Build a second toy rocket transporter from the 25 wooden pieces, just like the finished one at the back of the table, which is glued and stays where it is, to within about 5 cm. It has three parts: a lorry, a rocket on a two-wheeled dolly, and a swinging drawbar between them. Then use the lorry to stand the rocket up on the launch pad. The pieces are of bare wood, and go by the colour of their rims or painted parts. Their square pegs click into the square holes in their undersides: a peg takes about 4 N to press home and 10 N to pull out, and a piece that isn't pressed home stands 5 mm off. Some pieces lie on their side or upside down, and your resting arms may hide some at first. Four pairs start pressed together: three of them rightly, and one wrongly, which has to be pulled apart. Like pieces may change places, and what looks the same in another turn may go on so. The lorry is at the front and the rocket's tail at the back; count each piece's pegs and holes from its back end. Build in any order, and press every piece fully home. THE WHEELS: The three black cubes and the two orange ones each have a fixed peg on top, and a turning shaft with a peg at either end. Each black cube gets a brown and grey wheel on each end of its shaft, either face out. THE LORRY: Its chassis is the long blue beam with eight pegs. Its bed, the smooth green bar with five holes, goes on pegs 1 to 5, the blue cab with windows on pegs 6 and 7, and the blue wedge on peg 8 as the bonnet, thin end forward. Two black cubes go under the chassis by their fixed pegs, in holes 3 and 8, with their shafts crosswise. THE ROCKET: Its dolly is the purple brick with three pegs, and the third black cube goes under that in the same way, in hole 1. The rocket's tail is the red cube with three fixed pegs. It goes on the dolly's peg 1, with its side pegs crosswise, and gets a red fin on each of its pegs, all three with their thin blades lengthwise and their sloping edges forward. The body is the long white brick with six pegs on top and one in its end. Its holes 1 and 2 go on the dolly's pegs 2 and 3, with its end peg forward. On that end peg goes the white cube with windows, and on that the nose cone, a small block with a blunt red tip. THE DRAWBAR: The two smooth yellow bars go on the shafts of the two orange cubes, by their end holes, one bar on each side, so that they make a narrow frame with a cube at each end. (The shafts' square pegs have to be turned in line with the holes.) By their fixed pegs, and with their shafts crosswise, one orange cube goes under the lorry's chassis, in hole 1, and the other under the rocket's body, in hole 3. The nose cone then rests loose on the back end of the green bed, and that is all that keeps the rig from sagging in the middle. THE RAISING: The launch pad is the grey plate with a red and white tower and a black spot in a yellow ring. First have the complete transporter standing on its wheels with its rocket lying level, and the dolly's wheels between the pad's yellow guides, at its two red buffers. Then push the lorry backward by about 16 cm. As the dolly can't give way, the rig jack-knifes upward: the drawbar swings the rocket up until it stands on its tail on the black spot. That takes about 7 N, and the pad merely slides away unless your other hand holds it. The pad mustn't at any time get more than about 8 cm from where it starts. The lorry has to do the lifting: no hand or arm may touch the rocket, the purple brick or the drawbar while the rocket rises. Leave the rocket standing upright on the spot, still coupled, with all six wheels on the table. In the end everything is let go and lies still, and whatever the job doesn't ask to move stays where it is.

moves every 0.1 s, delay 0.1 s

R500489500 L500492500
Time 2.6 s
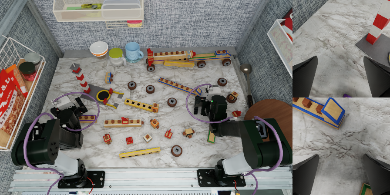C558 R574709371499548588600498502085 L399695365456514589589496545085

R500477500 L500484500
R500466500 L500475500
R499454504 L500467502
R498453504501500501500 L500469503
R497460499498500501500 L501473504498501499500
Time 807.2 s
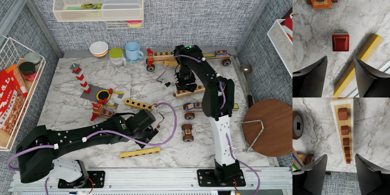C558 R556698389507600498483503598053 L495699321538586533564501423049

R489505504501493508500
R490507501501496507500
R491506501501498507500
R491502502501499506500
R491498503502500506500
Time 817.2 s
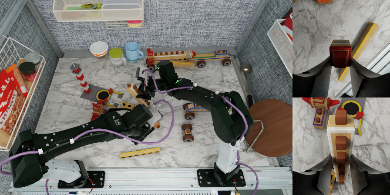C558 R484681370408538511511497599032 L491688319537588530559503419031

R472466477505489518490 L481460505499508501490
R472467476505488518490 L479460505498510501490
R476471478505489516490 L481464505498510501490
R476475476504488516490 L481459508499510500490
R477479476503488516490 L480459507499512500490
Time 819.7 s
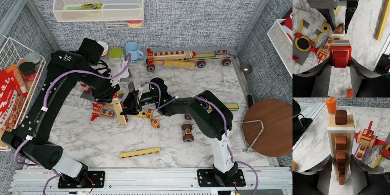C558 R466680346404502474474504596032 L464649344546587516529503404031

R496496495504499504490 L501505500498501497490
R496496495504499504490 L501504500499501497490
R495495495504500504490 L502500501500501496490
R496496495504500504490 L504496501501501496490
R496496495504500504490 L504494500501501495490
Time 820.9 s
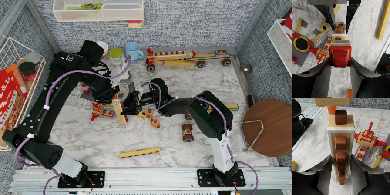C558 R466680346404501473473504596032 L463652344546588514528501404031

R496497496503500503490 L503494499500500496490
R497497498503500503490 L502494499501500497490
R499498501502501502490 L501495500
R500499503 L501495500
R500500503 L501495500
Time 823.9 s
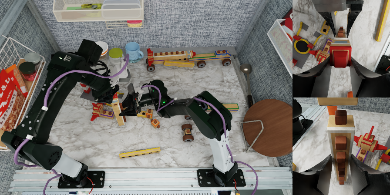C558 R465680345404500473473500596032 L464651344549586515527501404031

R500508500 L501507499
R500509499501501500490 L499510497499498500490
R500508499 L499512496498498500490
R500507499 L498512496497498501490
R500504500 L499510497498498501490
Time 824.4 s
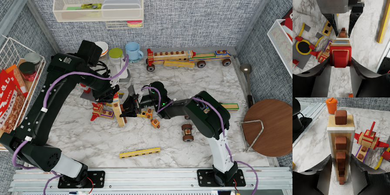C558 R465683345404500473473500596032 L464651345550585517528503404031

R500503500 L499509497497499501490
R500503499 L499509497497499501490
R500503499 L498508496497499501490
R500503499 L498508496497499501490
R500503499 L498508496497499501490
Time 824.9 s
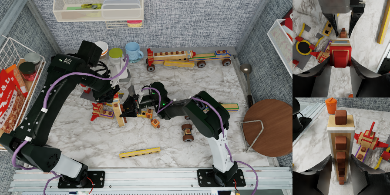C558 R465683345404499473473499596032 L464651345550585518528503404031

R500503499 L499508496497499501490
R500503499 L499508496497499501490
R500503499 L499507496
R500503500 L499506497
R499503500 L499506497
R499503500 L499505497
R499503500 L499505497
R499503500 L499505497
R499503500 L499505497
R499503500 L499505497
R499503500 L499505497
R500502500 L499505497
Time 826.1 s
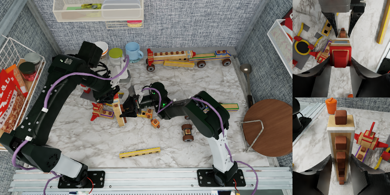C558 R465683345404499473473499596032 L464653345549585517529502404031

R500503500 L499503498
R500502500
R500502500
R500503500
R500502500 L499502499
R500502500 L499505498502500500490
R500502500 L499507498
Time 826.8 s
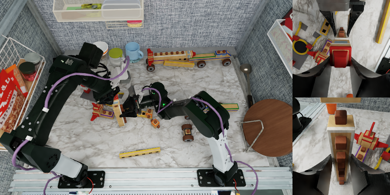C558 R465683345404499473473499596032 L464654344549586516529501404031

R500503500 L499507499
R500502500 L500505502
R500502500 L501506503
R500502500 L501505502
R500502500 L500503502
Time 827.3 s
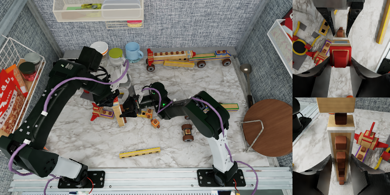C558 R465683345404499473473499596032 L464656343549585517529502404031

R500502500
R500502500
R500502500
R500502500
R500502500
R500502500
R500502500
R500502500
R500502500
R500502501
R500502501
R500502501 L499500500
R500502500 L498500500500501501490
R500502501 L498500500
R500502501 L498500500
R500502501 L498500500
R500502501 L498500500
R500502501 L498500500
R500502501 L498500499
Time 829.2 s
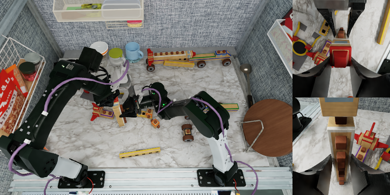C558 R465683344404499473473498596032 L464657344550585517529502404031

R500502501
R500502501
R500502501
R500502501
R500502501
R500502501
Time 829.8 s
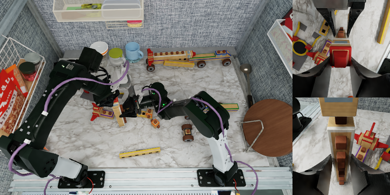C558 R465683344404499473473498596032 L464657344549585517529502404031

R500502501
R500502501
R500502501
R500502501
R500502501 L500499502
R500502501 L500499502
R500502501 L500499502
R500502501 L501499502
R500502501 L501499502
R500502501 L501498502
R500502501 L500499502
R500502501 L501499502
R500502501
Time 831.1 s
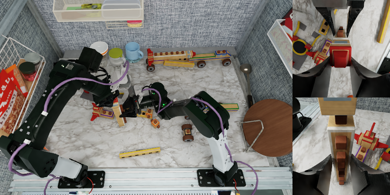C558 R465683344404499473473498596032 L463656343549586517528502404031

R500502501
R500502501
R500502501
R500502501
R500502501
R500502501
R500502501
R500502501
R500502501
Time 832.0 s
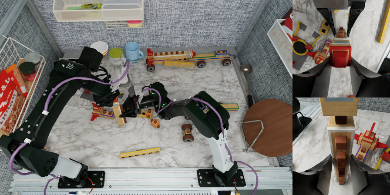C558 R465683344404499473473498596032 L464657344549586516528502404031

R500502501
R500502501 L499500499
R500502501 L498500499500499500490
R500502501 L498500499
R500502501 L498500499
R500502501 L498500499
R500502501 L498500499
R500502501 L498500499
R500502501
R500502501
R500502501
R500502501
R500502501
R500502501
R500502501
R500502501
R500502501
R500502501 L500502499
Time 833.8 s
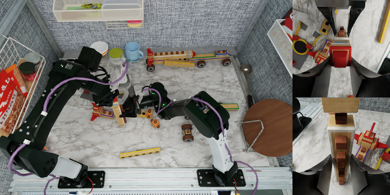C558 R465683344404499473473498596032 L463656344549585517529503404031

R500502501 L500502499
R500502501
R500502501
R500502501
R500502501 L501506502498500501490
R500502501 L502511504496500501490
R500502501 L502512505496500502490
R500502501 L503514506495500502490
R500502501 L500517503494500503490
R500502501 L498518500494499503490
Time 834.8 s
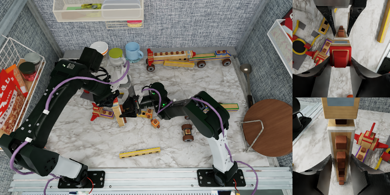C558 R465683344404499473473498596032 L463658344548587515529501404031

R500502501 L495520497494499504490
R500502501 L493521495494499505490
R500502501 L491523493494498506490
R500502501 L489526491492498507490
R500502501 L487529488490498508490
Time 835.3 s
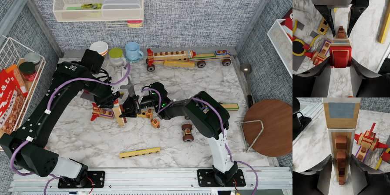C558 R465683344404499473473498596032 L463660344548586516529501404031

R500502501 L486532486488498510490
R500502501 L486532487487498510490
R501502502 L487532488486498510490
R501502502497501499490 L487532489486498510490
R501502502497501499490 L487532488486498510490
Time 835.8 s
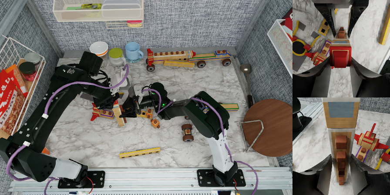C558 R465683344404499472473497596032 L463660343549585518530503405031

R501502502497501499490 L490526491488499508490
R501502502497501499490 L493519493491499507490
R501502502497501499490 L495513496493500505490
R501502502497501499490 L498506498495500503490
R501502502497501499490 L501500500498501501490
R501502502497501499490 L503494503500501499490
R501502502 L503494503
R500502501 L503494503
R500502501 L503494503
R500502500 L503494503
R500502501 L503494503
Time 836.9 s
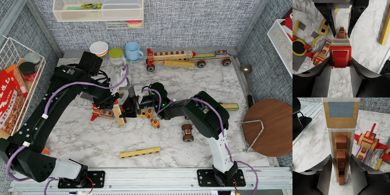C558 R465683344404499472473497596032 L463660343549585518530503405031

R500502500 L503494503
R500502500 L503494503
R500502500 L503494502
R500502500 L503495501
R501502500 L503494501
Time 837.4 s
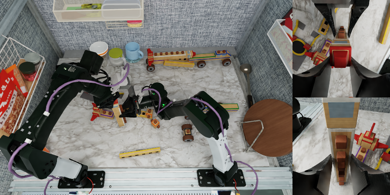C558 R465683344404499473473498596032 L463660344548586517530502404031

R501502500 L503494501
R500502500 L503494501
R500502499 L503494501
R500502499 L503495501502501498519
R501502500 L503495501502501498519
R501502500 L503495501502501498518
R501502499 L502498499
R500502498 L502502498
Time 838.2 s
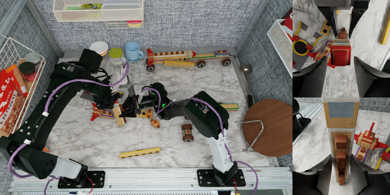C558 R465683345403499474474499597032 L463659345549585519529504405049

R501502498 L501502498
R501502498 L501502498
R501502498 L494491495499500500500
R501502498 L486481493
R501502498 L478479494496493502500
R501502498 L473487495493487503500
R500502498 L474507495488482505500
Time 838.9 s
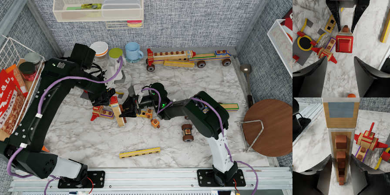C558 R465683345403499474474499597032 L459651345549584523533506406049

R501502498 L474522498486477507500
R501502498 L475533502486474508500
R501502498 L474539504486472508500
R501502498 L473544506487471508500
R501502498 L473543510490470508500
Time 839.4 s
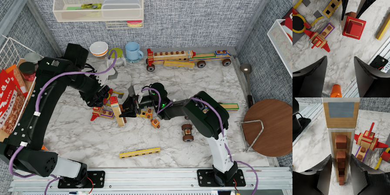C558 R465683345403499474474499597032 L451655344540589523556497417049

R501502498 L474543512493470508500
R500502498 L474543513494470508500
R500490498 L473544513495469508500
R501479498 L472544513496469508500
R501470499 L473548512497470508500
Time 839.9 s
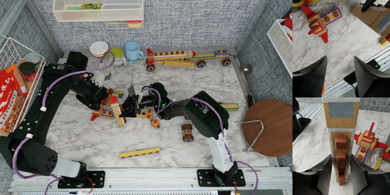C558 R464683345403499474474499597032 L442667346525594524580493440049

R501462498 L474549512498471508500
R501463498 L480539510499478506500
R500467498503499503490 L483536510500481506500
R499470499505499505490 L485534510500483505500
R499471499506499506490 L486534507499485505500
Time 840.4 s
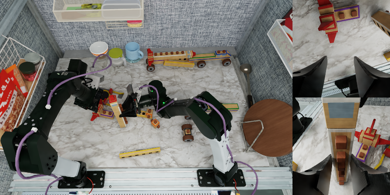C558 R465682345403503475475505597032 L436679348514595526593496464049

R499471500506499506490 L487534504498488505500
R499471500506499506490 L489531504499490505500
R499471499506499506490 L490530503499492505500
R499471499506499506490 L491528502499493504500
R499471500506499506490 L492526501499495504500
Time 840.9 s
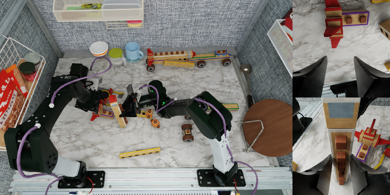C558 R465682345403503475475505597032 L434686350510596527596497474049

R500471500506499506490 L493525501498496504500
R500471500506499506490 L493525500498497504500
R499471499506499506490 L494526500498497504500
R499471499506499506490 L494525498498497504500
R499471499506499506490 L494521497498497503500
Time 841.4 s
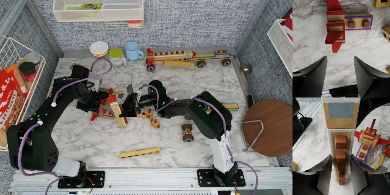C558 R465682345403503475475505597032 L433689351509596528597498475049

R499471500506499506490 L494518497498497503500
R499471500506499506490 L494517497498497503500
R499472500506499506490 L493517496497497504500
R499472500506499506490 L493517496497498504500
R499472500506499506490 L493517495497498504500
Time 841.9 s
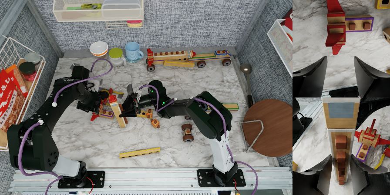C558 R465682345403503475475505597032 L433690351509595529597498475049

R499472500506499506490 L494517495497498504500
R499472500506499506490 L494516495497498504500
R499472499506499506490 L494516495497498503500
R499473500506499506490 L494516495497498503500
R499477500506499506490 L494516495497498503500
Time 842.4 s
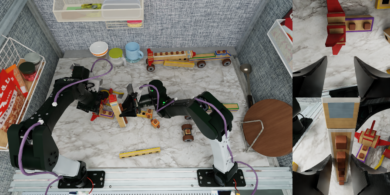C558 R465680344403502475475504597032 L433690351509595528597498476049

R499483501505499505490 L493516495497498504500
R498486501504499504490 L493516495497498504500
R498486501504499504490 L494514496498498503500
R498486501504499504490 L495512497499498503500
R498486502504500504490 L495511497499498503500
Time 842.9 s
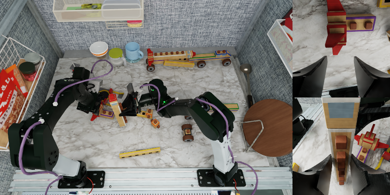C558 R465679344403502474474503597032 L433692351509596527597498476049

R498486502504500504490 L496510497499498503500
R498486502504500504490 L496509497499498503500
R498486502504500504490 L496509497499498502500
R498486502504500504490 L496509497499498502500
R498486502504500504490 L497509497
R498487502504500504490 L496509497499499502500
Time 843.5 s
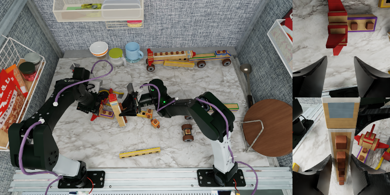C558 R465679344403502474474503596032 L433692351508596528597499476049

R499489502504500504490 L496509497498499502500
R499494500502500502490 L496509497498499502500
L496509497498499502500
L496509497498499503500
L496509497498499503500
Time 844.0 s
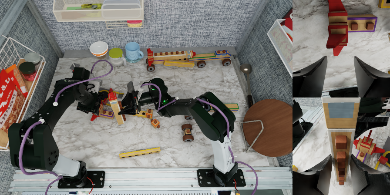C558 R465676344403500474474500597032 L433692351508596528597499476049

L496519498499499502500
L497527499
L497530499
L497529501499498502500
L496525503
L496523503
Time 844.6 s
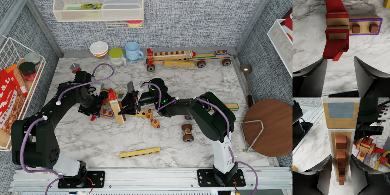C558 R465676344403499474474500597032 L433698351508596526597499476049

L496522502
L497518501
L497517500
L497517499
L497518498
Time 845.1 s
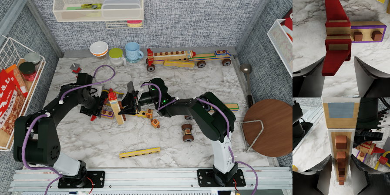C558 R465675344403499474474500597032 L433702352508596528597499477049

L497519497498499502500
L497517497
L497514497
L496511496
L496510496
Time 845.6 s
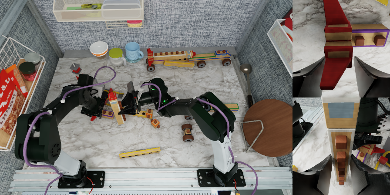C558 R465675344403499474474500597032 L433705353508596527597499477049

L496510495
L496510495499499502500
L496510495499499502500
L496510495499499502500
L496509495499499502500
L496509495499499502500
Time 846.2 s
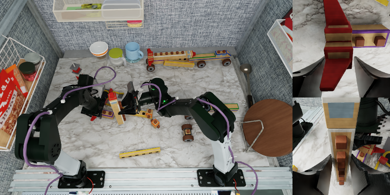C558 R465675344403499474474500597032 L433705353508596528597499477049

L497507495
L497505498
L497505498
L497505497
L497505497
L498505497
L498505497
L498505497
L498505497
L498505497
L498504497
L498503498
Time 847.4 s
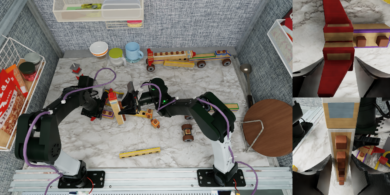C558 R465675344403499474474500597032 L432707352507596527597499477049

hold
hold
hold
L500500500500499501460
L500500500500499501460
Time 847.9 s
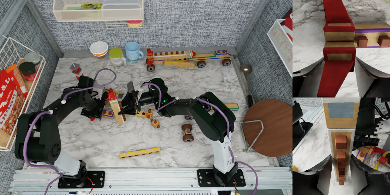C558 R465675344403499474474500597032 L432707352507596527597500477044

L500500500500499500461
L500500500500500500470
L500500500500500500470
L500500500500500500470
R513495501498506498490
R525489501496512496490
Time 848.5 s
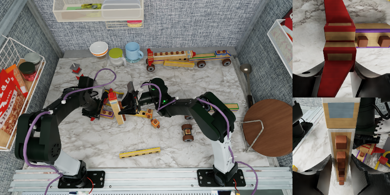C558 R465675344403499474474500597032 L432707352506596527597500478031

R537485501493518494490
R543484506491522492490
R532494510492519493490
R532506511489519490490
R533515510487520489490
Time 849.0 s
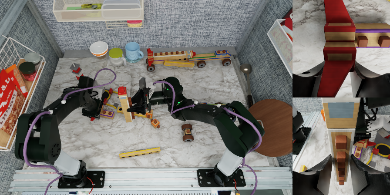C558 R478663343400500492492502600032 L432707352506596527597500478031

R540519508485522487490
R544512508486524487490
R542508509488523488490
R541511508487522488490
R541519508486522487490
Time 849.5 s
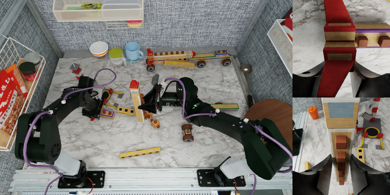C558 R491659344401509514515511598032 L432707352506596527597500478031

R541524507484521486490
R541525506484521486490 L501486499
R541523506485521486490 L503472499500501500490
R538523505486519487490 L514462495500504500490
R534524504486517488490 L525453494501507500490
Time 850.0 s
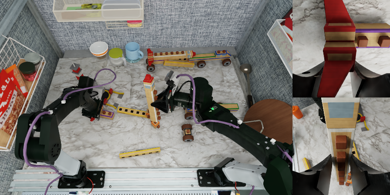C558 R505658346409520537540517590032 L432706351506597525598500478031

R531522504487515489490 L534451494503509499490
R529520504488514490490 L541456490502511499490
R529515504489514491490 L541463487501511499490
R528509505491514491490 L542467485500511500490
R521506505493510493490 L531473488500508500490
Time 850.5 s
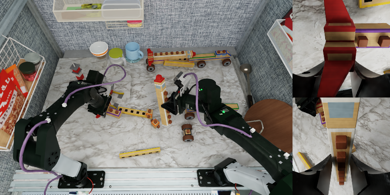C558 R517662345419534549557521580032 L444695349509596525594500465031

R520502506493510494490 L532475490501508499490
R522501507494511494490 L534477490502508499490
R526500507493513493490 L541478489502510499490
R520499506495510494490 L536480491502509499490
R521499505494510494490 L536483492502509499490
